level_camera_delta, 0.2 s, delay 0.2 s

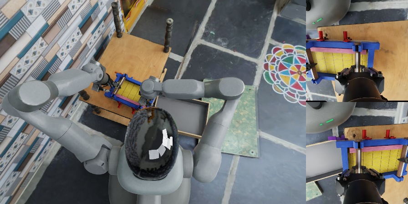R -31 1065 447, -10 96 26, -89 -20 40, 18. L -201 1066 514, 29 94 18, -89 20 40, 19. Camera 1533, 2 93 36, 100 -2 0

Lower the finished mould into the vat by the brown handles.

R553499497500497499482 L551499492501498500481
